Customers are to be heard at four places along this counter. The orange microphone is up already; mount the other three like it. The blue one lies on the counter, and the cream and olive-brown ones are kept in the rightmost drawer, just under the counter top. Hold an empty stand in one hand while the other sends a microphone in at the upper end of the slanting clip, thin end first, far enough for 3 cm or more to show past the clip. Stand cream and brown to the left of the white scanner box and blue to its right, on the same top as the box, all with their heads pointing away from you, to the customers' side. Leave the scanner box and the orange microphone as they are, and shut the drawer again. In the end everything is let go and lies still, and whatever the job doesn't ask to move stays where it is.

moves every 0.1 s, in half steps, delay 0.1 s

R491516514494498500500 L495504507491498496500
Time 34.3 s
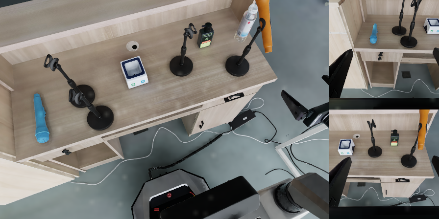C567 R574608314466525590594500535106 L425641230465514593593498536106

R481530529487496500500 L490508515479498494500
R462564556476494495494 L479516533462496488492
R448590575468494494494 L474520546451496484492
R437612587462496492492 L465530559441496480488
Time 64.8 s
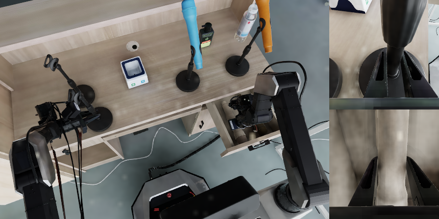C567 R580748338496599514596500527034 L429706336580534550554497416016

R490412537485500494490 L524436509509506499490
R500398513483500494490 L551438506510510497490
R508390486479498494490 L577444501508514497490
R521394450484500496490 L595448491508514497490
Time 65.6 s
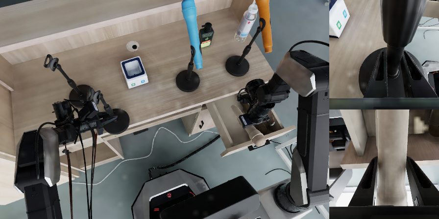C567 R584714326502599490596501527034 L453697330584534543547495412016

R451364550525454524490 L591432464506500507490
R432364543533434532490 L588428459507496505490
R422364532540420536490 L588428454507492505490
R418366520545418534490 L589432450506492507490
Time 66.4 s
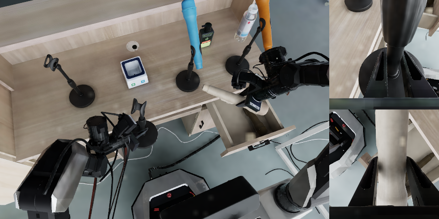C567 R556667334455588515521494598034 L483684312571544555561499421016

R421374506564426528490 L582440452511498498490
R423374507567428527490 L569442460511498493490
R423372507569432528490 L561444463512500492490
R423372505571434527490 L547450473513500494490
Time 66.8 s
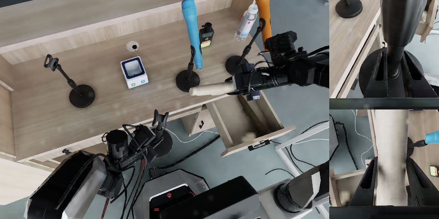C567 R540644335429568519476451584034 L495679303569543558564500423016

R425372501573436528490 L538450478513500494490
R427372500577440529490 L525456490511500493490
R430374499577442529490 L515460499509502493490
R432378494579446530490 L509466505508502495490
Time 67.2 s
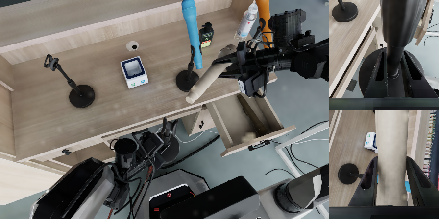C567 R526620335411543512462413531034 L498677299569542559565501424016

R432382494580448532490 L509466505508502495490
R434394492578450532490 L509466505508502495490
R436400493580452532490 L509466505510502495490
R440410490579456534490 L508472507508500495490
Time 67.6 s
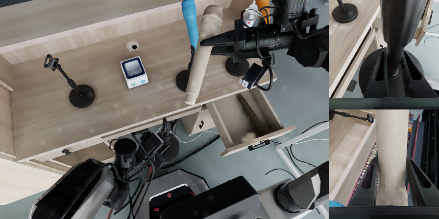C567 R513597333402519496484408465034 L499675300569540560565502424016

R440420488577458533490 L507484503
R453460482555472525490 L504494501
R466494477530484516490
R480522469512492507490
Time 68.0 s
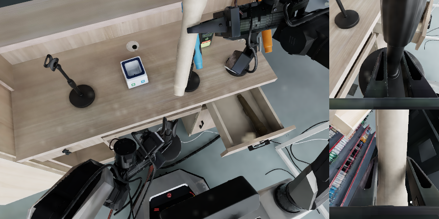C567 R505586330402505480510430430034 L499673300570539560564502424016

R489526468
R496514477
R501494485
R503488493
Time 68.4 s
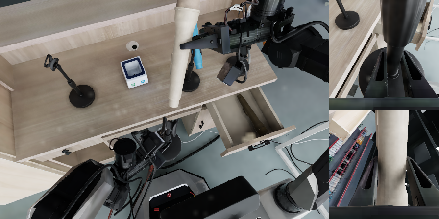C567 R503591327403505478512430429034 L499673300570538560565502424016

R502492494
R501492496
R501494496
R501496496
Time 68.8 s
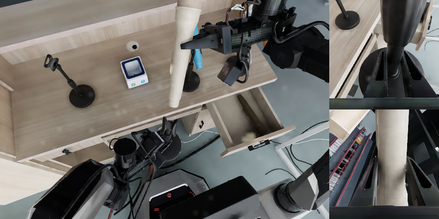C567 R503591326402505478512431429034 L499673300570538560565502424016

hold
hold
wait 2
R500506496
R497510490
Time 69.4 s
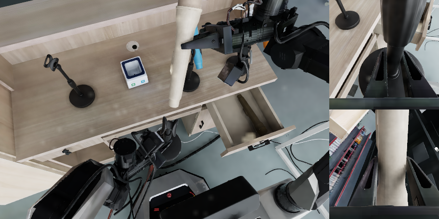C567 R503590326402505479512431429034 L499673300570538560565502424016

R497516484499502502490
R497518480
R497520475
R496518477
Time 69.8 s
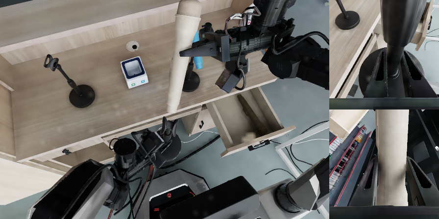C567 R502594323402504480512431429034 L499673300570538560565502424016

R496518477
R496520477
R497524475
R497526475
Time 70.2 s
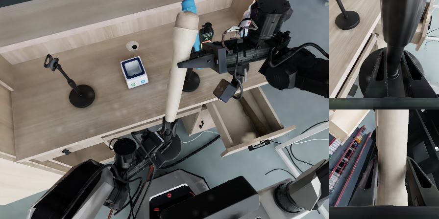C567 R501598319402504480512431428034 L499673300570538560565502424016

R494532470
R494538466
R493542461
R493542461
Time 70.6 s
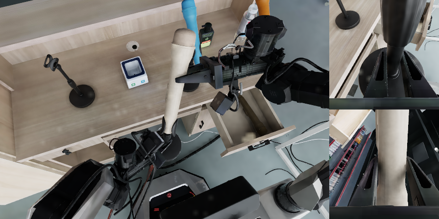C567 R500605313402503480512431428034 L499673300570538561565502424016

R493538463
R494534466
R494528472
R494524476
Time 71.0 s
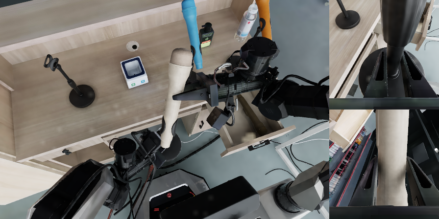C567 R499610306402503480512431428034 L499673300570538561565502424016

R496522481
R495524479
R497520486
R497518490495496496490
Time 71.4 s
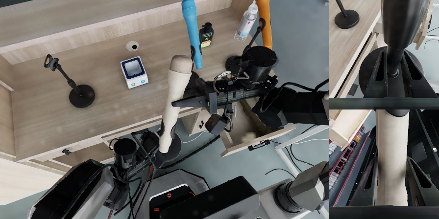C567 R499611304402502481513433427034 L499673300570539560564502423016

R498516495495498496490 L499496502
R500514496 L499496502
R500514496 L499496502
R500514496
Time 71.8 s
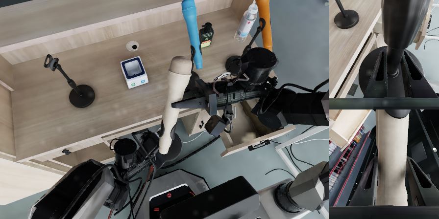C567 R499612304402502481513432428034 L500673300570539560564502423016

R500514496
R500512496
R499512497
R499510497 L501496503
R499510497 L499496502
R498508499 L499496502
R500508500
R500508500
R500508500499498497530
R500508500499498497530
R499504504500500500525
R499486508505504504506 L501516492496502505490
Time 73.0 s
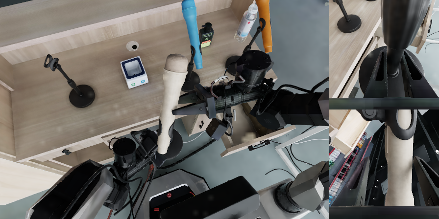C567 R498615302403505478512430430062 L500670301570535562565503424016

R500488506505502504500 L502522490494504504490
R501490503 L500518494495502502490
R501492503 L500512496
R521494506 L499506497
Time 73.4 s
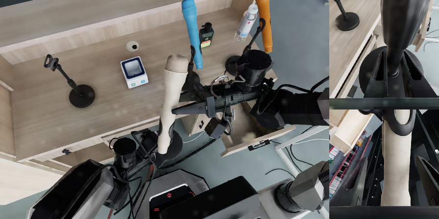C567 R498614303402504479512430429062 L500672300570537560565501424016

R541494509
R566494517 L484510515499496502490
R582492520 L468518533497494503490
R587526537473522488500 L435532565497486503490
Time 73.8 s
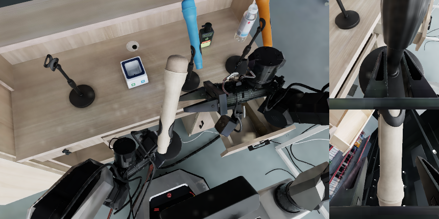C567 R509614305403504477514431429062 L497674302569539561565501424016

R583558553445538475500 L411538588497480501490
R581586552432548470500 L387542601496476500490
R580596554428552471500 L380542598496476499490
R580602547424556474500 L378542597500476500490
